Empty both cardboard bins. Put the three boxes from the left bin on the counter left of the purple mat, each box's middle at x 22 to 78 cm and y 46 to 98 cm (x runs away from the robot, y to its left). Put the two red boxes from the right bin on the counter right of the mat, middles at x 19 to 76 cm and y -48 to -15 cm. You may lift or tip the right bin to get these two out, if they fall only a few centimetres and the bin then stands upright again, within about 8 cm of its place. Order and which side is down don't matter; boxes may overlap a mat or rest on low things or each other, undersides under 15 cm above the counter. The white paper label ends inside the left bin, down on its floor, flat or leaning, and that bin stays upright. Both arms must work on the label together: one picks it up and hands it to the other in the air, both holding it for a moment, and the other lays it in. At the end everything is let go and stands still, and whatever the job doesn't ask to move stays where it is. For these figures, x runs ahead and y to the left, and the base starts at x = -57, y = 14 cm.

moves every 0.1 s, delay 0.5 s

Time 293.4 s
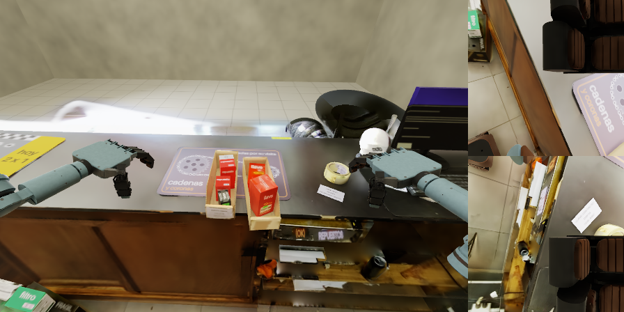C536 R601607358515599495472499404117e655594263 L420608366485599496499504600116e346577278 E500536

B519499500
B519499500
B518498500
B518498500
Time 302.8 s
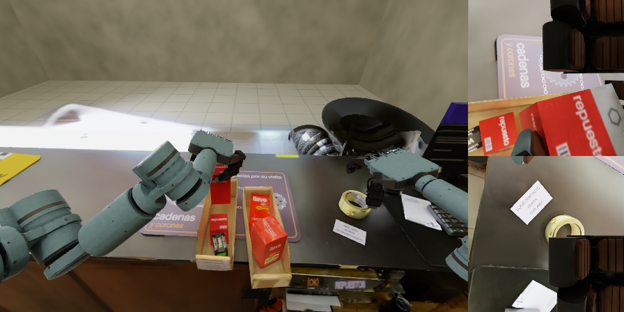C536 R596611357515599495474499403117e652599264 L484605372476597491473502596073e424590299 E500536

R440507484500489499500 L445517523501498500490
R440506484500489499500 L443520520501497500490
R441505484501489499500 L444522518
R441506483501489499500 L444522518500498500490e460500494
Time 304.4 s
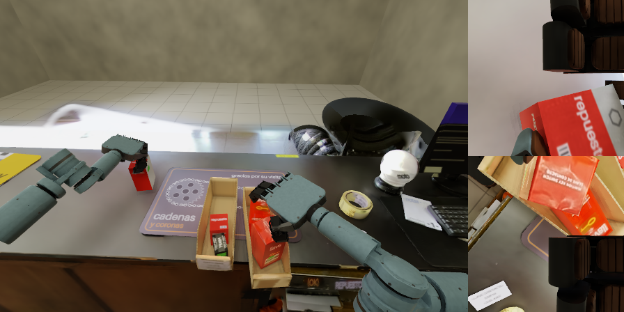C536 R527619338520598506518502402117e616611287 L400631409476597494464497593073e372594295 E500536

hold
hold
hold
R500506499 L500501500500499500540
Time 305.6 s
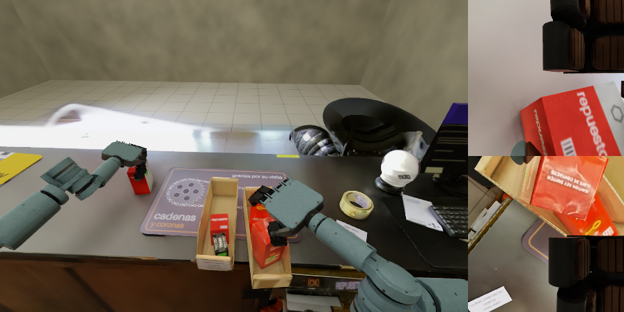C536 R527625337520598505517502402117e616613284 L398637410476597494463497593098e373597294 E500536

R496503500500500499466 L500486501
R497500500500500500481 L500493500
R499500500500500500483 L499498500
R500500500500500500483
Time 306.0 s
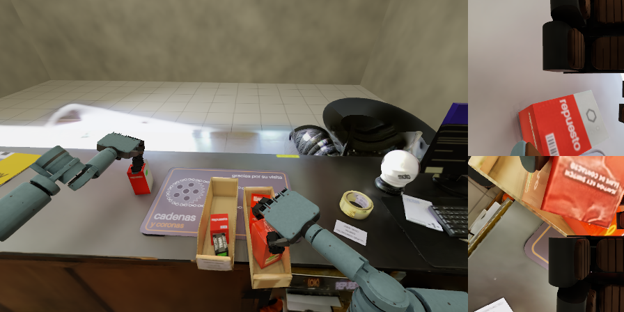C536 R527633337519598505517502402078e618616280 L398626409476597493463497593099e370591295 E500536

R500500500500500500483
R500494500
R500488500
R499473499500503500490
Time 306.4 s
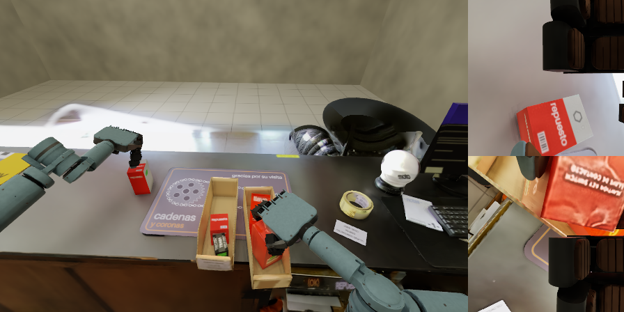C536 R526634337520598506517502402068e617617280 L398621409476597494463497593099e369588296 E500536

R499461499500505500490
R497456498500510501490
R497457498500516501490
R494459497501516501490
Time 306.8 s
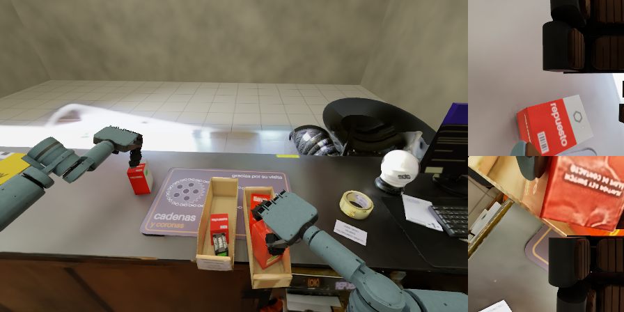C536 R526634337521598505517501402068e616616281 L398621409476597494463497593100e369588296 E500536

R494460497501516501490
R495470497500512501490
R495480498500507501490
R498491499500503500490
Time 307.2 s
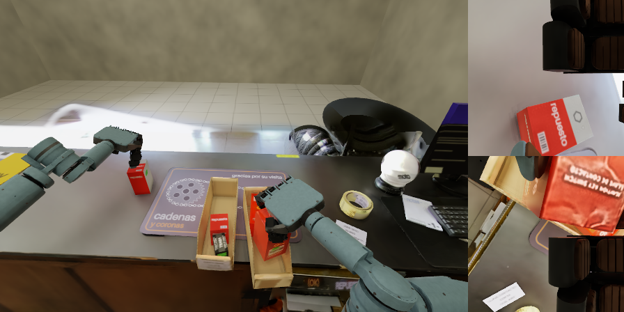C536 R527619337522598501503500400068e606612288 L398621409476597494463497593100e369588296 E500536

R499497499e496502497
Re499504497
hold
hold
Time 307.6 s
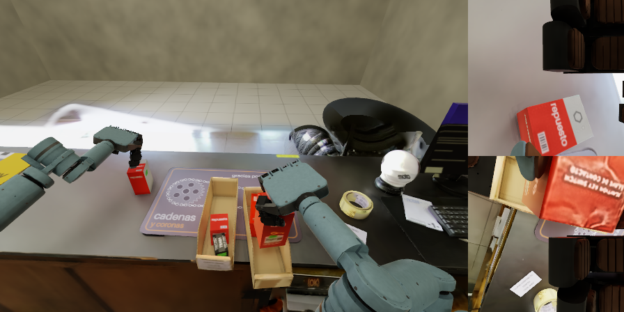C536 R526605336521598497483500401068e587607294 L398621409476597494463497593100e369588296 E500536

hold
R502499506 L505501497
R505500511 L510501493500501501500
R513500522 L523502484499503502500
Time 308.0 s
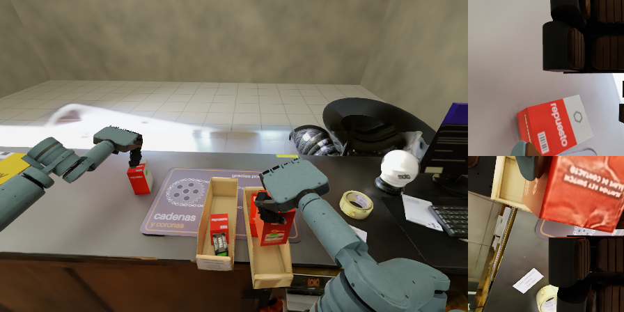C536 R526604336521598497481501402068e584606294 L398621409476597494463497593100e369588296 E500536

R519500533 L533503478498503502500
R526500544501502500490e529502501 L542504471498504502500
R530500550e529501500 L548504467498505503500
R532500552 L551505465498505503496
R533500552500502500490 L552505465498505503500
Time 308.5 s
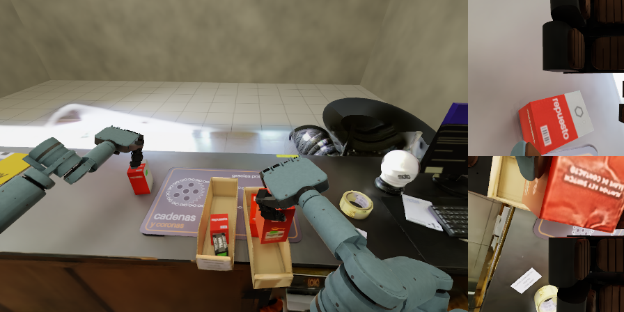C536 R527604339521598496482500402068e587606294 L401621407476597494464497593100e369589296 E500536

R537498550500504500490 L552505465498505503500
R539498548500504500490 L553504465498506503500
R540498547500504500490e513496501 L553504465498506503500
R541499546500505500490e508496501 L552504464498505503500
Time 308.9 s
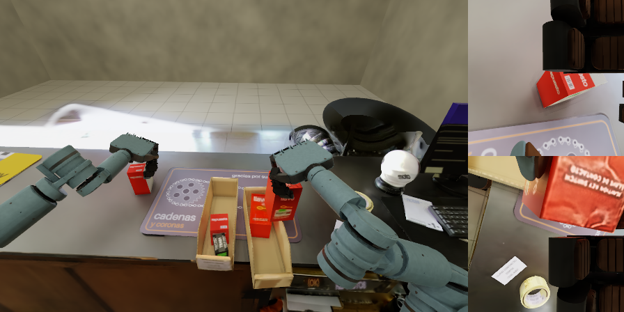C536 R537604358521598497482501402068e598605295 L419623395471595492469499595100e372593296 E500536

R538510544500504501490 L553505464498505503500e535501505
R535518543501503500490 L553505464498505502500e536498505
R530535534500503500490 L552503465498506503495
R522547525500503500490 L552503465497506503495
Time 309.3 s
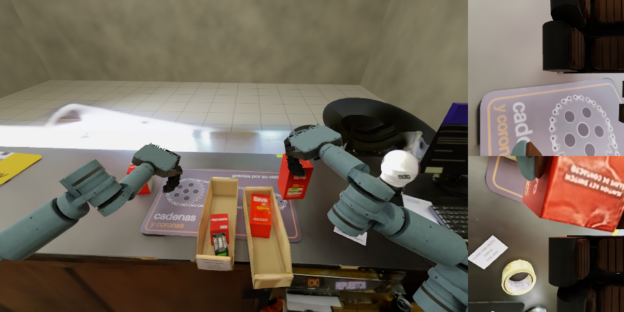C536 R552603379521598496478501403068e608601297 L441625380466594491476500597099e383597297 E500536

R517552518 L546503469498504502500
R513550513 L540503472499504502500
R507538507 L527503481499503502500e522494499
R503529502 L516501489e513492501
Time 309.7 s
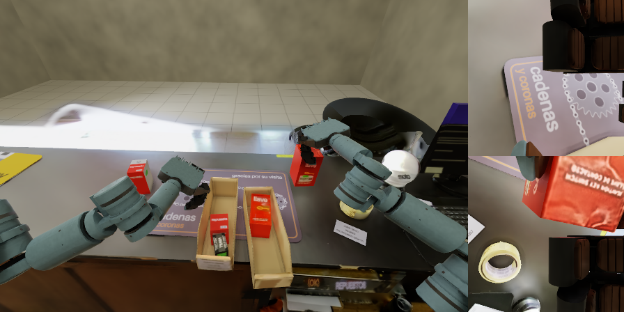C536 R566609398520598496473502404068e611601297 L462627365461592491483503598096e398599299 E500536

R500520500 L506499496
R500514500 L503500498
R500507500
R501502500
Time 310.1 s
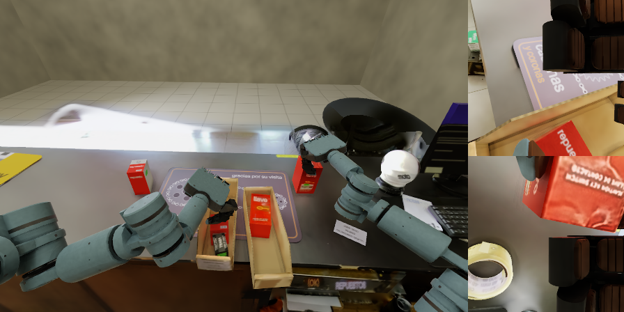C536 R573629405520598496470502404068e609607293 L480629353457590491489505599091e412599297 E500536

hold
hold
R500500500500501500540 L499506500499500501500
R500501500500501500540 L498512501499500502500
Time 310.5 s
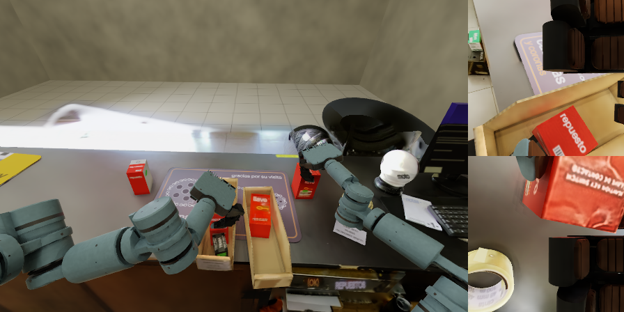C536 R573636405520598496471502404067e607609291 L483629351456589491489505599092e415598297 E500536

R500496499500500500527 L498521501499500504500
R500491499500500500507 L497529501498500505500
R500481499 L498528500498500503500
R500472499 L499523501
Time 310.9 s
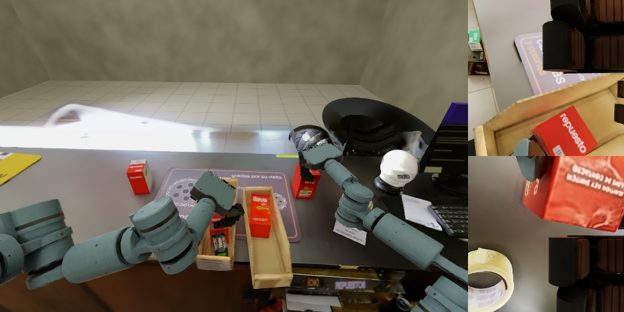C536 R573636405520598496470502405068e607609291 L483629351456589491489505599092e416598297 E500536

R499468500 L499514506
R499467500 L499507510
R500476500 L499503512
R500485501 L499502513
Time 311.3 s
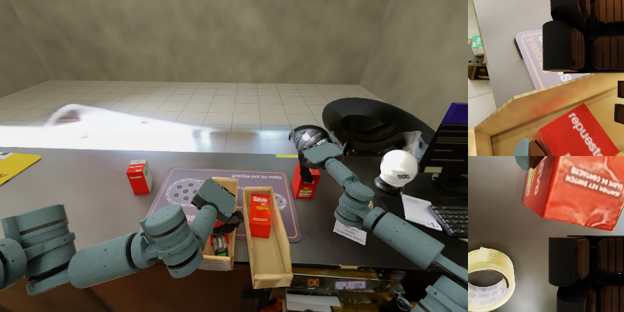C536 R573634405520598495470502405096e608609292 L482638352452587489489507599092e416600296 E500536

R500494500 L499501513
L499501513
L500504508500500500460
L500506503500500500460
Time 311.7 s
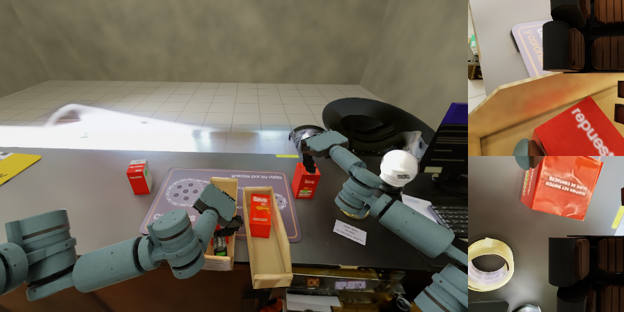C536 R573621405520598496470502405096e610604295 L482644354451586488489507599092e416602295 E500536

Re494504499 L499504501500500500471
Re493505499 L500501500500500500475
L500500500500500500482
L500500499500500500482
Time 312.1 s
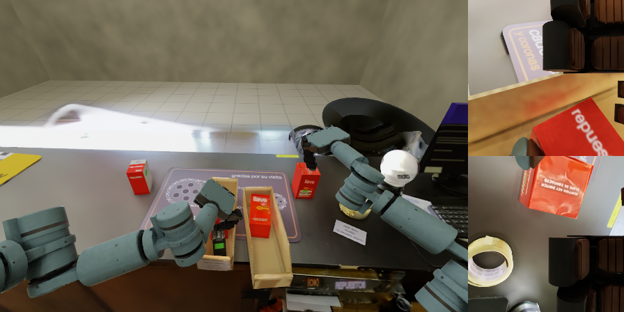C536 R573619405520598496470502405096e611603296 L481645360451586489489507599076e416601295 E500536

L500500500500500500482
hold
L500494500
L500489500
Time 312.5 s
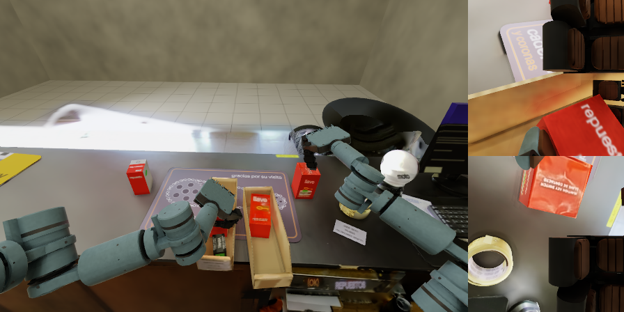C536 R573618405520598496470502405096e610603295 L481645361451587489489506599053e416601295 E500536

L500478500
L500467500
L500456501
L500450501
L500453501
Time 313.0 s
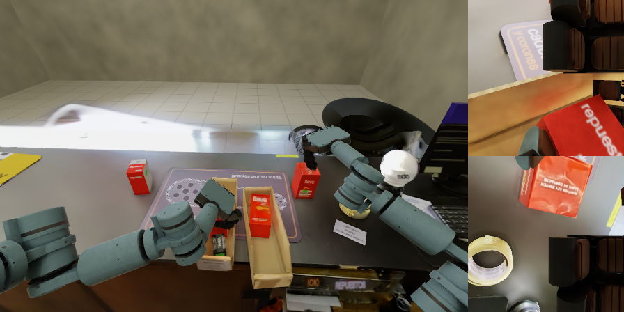C536 R573618405520598496470502405096e609604295 L481645360451586488489507599053e416600296 E500536

L501460501
L501473501
L501483501
L500492500
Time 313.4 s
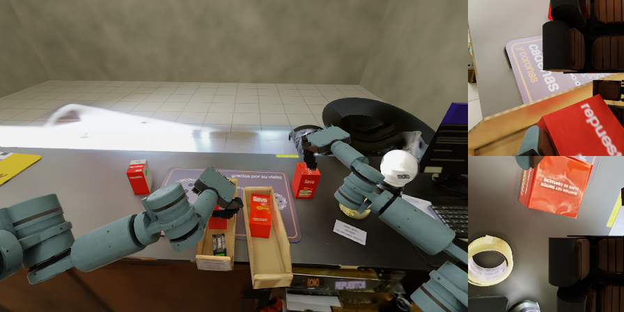C536 R573618405520598496470502405096e609604295 L481630360451586488489507599053e416594299 E500536

L500497500
hold
hold
hold
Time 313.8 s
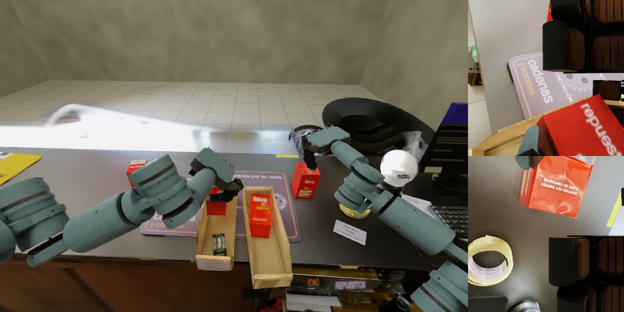C536 R573618405520598496470502405096e609604295 L481616360451586489489507599053e417587302 E500536

R496500497499499499500 L494500502
R492501493498499498500 L487500504501499500490
R481502483496497497500 L472500510501497500490
R473503475495496495500 L460501513501497500490
R464503467493495494500 L448503516502496501490
R458504462491494493500 L440504517502494501490
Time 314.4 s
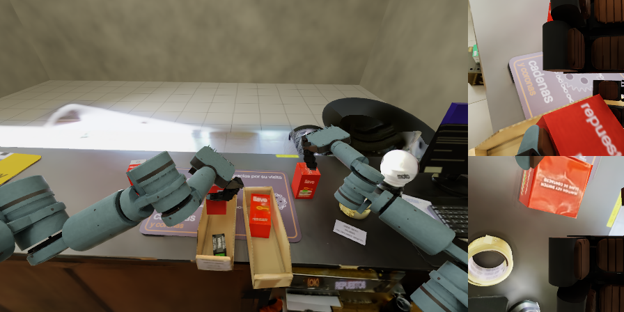C536 R573618405520598495470502405096e609604295 L481614360451587489489507599052e416587303 E500536

R455504460491493493506 L437510514502493500490
R455503460492493493506 L437514511503494500490
R455504460492493493505 L437517508503494501490
R455504460491494493500 L438519507502493501490
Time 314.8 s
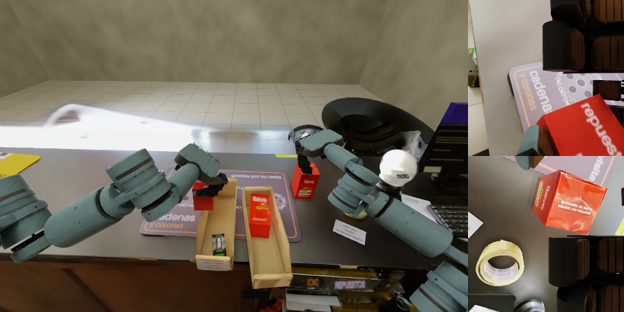C536 R565620396527596490474497404097e607603296 L468614364451587489486505599052e406587304 E500536

R461503465493495494500 L438520507502492501490
R466502471494495495500 L437519506503493501490
R478502481496496497500 L438519506503493501490
R486500488498498498500 L437519506502493501490
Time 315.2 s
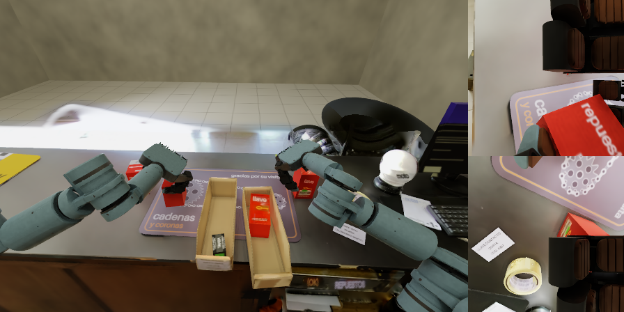C536 R547622379539590480482486403101e598602297 L442618369453587488477501597052e385590301 E500536

R494500495 L438519506502493501490
R497500499e502496503 L437519506502493501490
R500500500e504496503 L437519506502493501490
R502499501 L436519506502492501490
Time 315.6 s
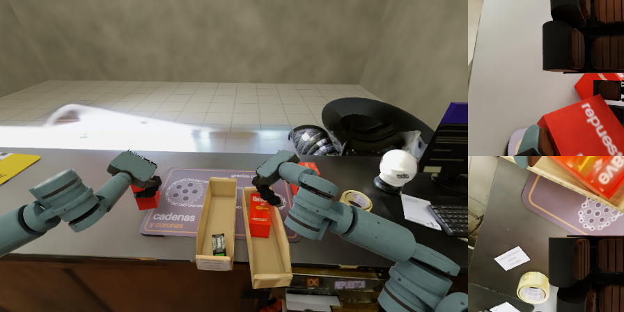C536 R532624365548584474488477403102e587600298 L416626372454588486467497594052e367592293 E500536

L440519505502493501490
L444518504502494501490
L464520502501496501490
L482522501
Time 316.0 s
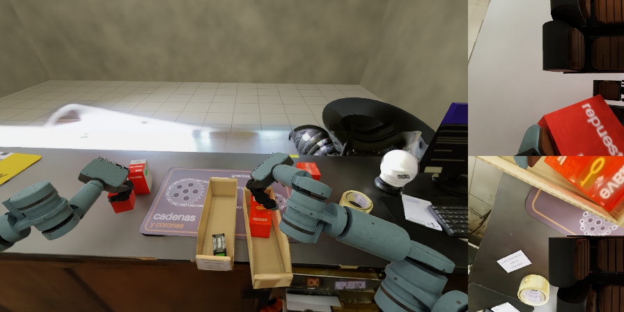C536 R530624363550583473488476404102e585599299 L391634375455588485458494591052e355591283 E500536

L494520500e505515496
L498515499e505513497
L501509499
L500502500500499500485
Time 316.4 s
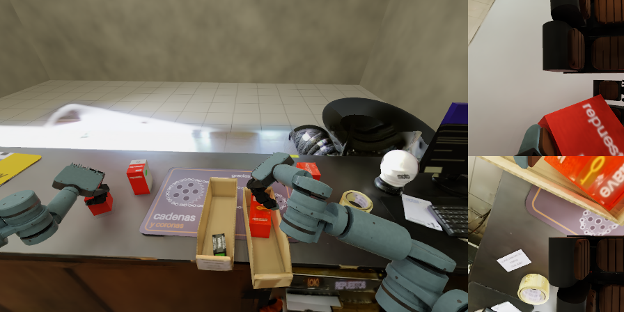C536 R530624363550583473488476404102e585598299 L367642377456588484449491586052e348592276 E500536

L500500500500499500485
L501501500500500500485
hold
hold
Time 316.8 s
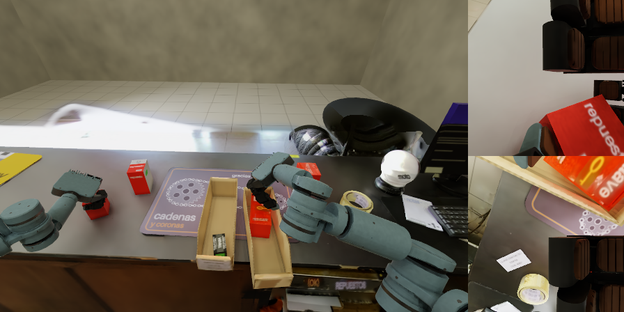C536 R530624363550583473488476404102e585598299 L364648377456588484449490585050e349596274 E500536

hold
R500506500 L500500500500500500540
R500512499 L500500500500500500540
R501522499500500501500 L500496499500500500528
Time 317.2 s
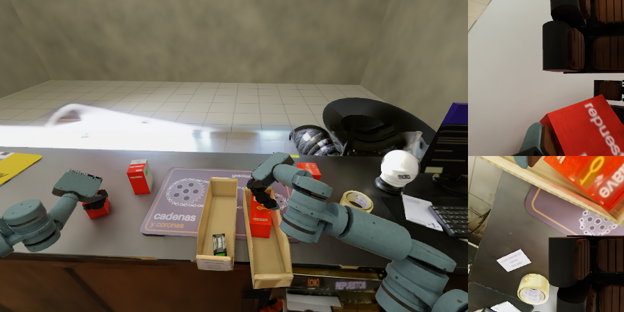C536 R530624363550583473488476404102e586598299 L364648378455588484448489585050e349596274 E500536

R502529498 L500491499500500500509
R503524494 L500481499
R502516491 L500472499
R502509487 L500467500
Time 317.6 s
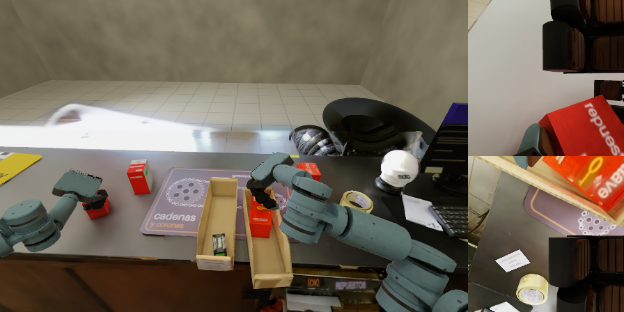C536 R530625363550583474488477403102e586599299 L364648378455588484448489585063e349596274 E500536

R503506482 L500466500
R502503479 L500475501
R502502478 L500485501
R503501478 L499493500
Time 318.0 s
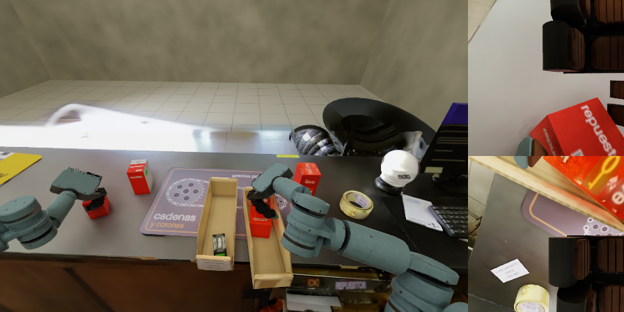C536 R530634362549583474488477403102e588605295 L364643377456588483449490585080e348593274 E500536

R503501478e507504497 L499498500
R503501478e507503498
R504501479
R501494491
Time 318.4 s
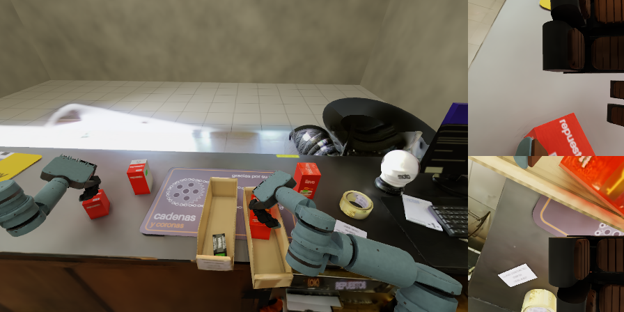C536 R531636355549583474488477403107e590608293 L365632377456588484449490585081e345587275 E500536

R499487504
R498487510
R498489511
R499493506
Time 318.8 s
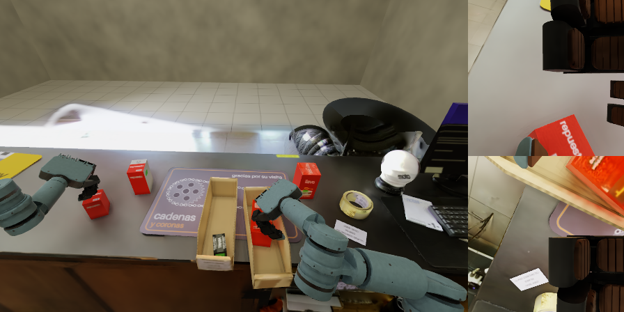C536 R533636345549584474488477403109e592610291 L364631377456588484448490585081e345587275 E500536

R500498502
hold
hold
R498500505499504499516
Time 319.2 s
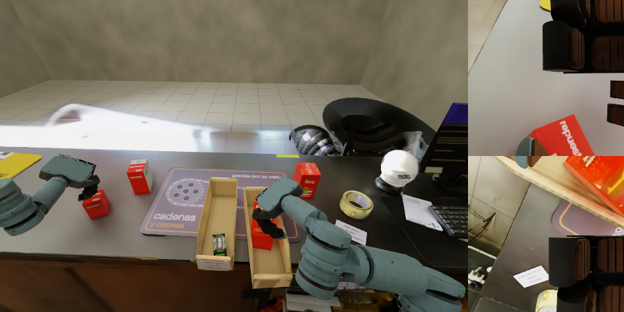C536 R533633346549583474488476404105e591609292 L364631377456588484448490585081e345587275 E500536

R496500510498509499516
R493500514499513499529
R492502518499516498523
R495511511499509498511
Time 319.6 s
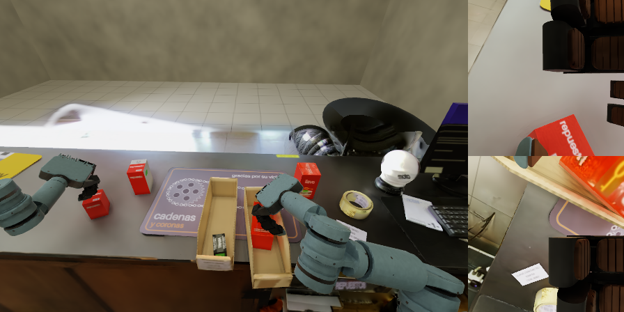C536 R532632347549583474488476404105e590607293 L364631377456588484448490585081e345587275 E500536

R498519502
R500522498e499515489
R500520498e499515489
R498514491
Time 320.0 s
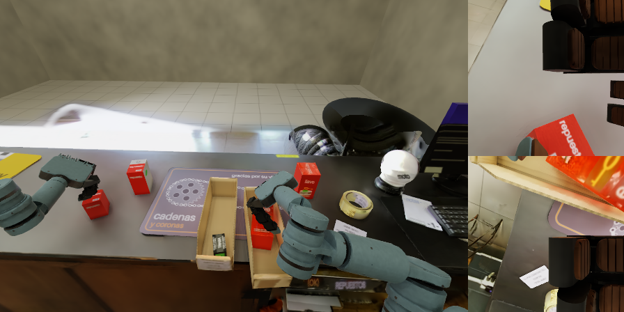C536 R531632352545582464473474407134e584605294 L364631377456588484448490585081e345587275 E500536

R499507487502500500500
R499507491507500501500
R500510495510500501500
R501510497509500500500
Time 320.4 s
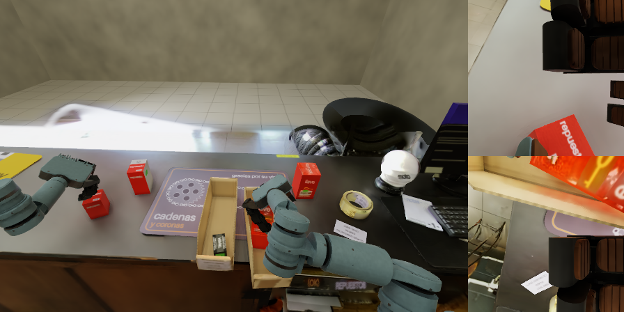C536 R530639354545581462468475409140e579606292 L364631377456588484448490585081e345587275 E500536

R501508497507500499500
R499504498503500499460
R496502499500500500460
R497500500500500500475
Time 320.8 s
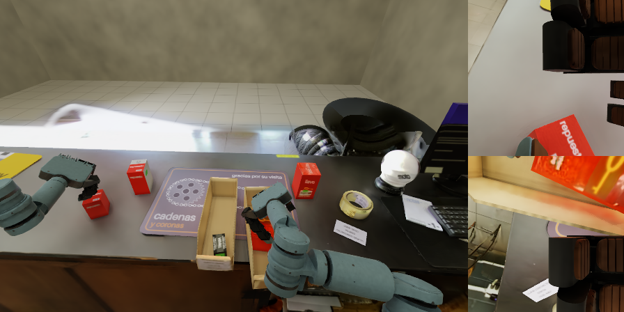C536 R529643350543584468468481407142e580611289 L364631377456588484448490585081e345587275 E500536

R499500500500499500477
R500500500500500500478
R500500500500500500478
hold
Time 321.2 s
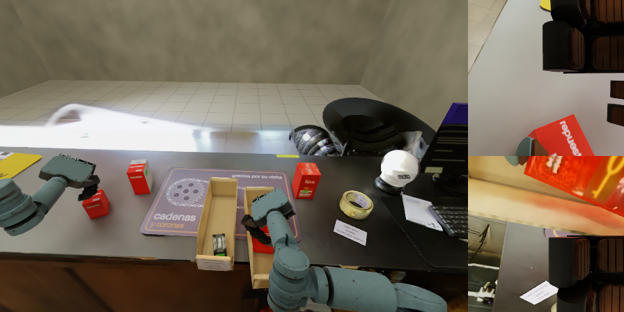C536 R529645349543586475468489406124e582614286 L364631377456588484448490585081e345587275 E500536

hold
R500495500
R500489500
R500478500
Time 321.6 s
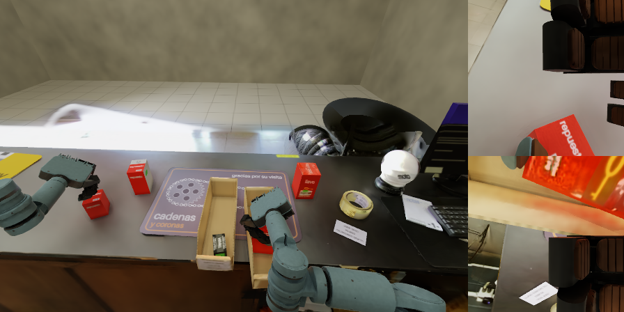C536 R528645349543587475468488406123e582614286 L364631377456588484448490585081e345587275 E500536

R499467500
R498456500
R498450501
R498454501
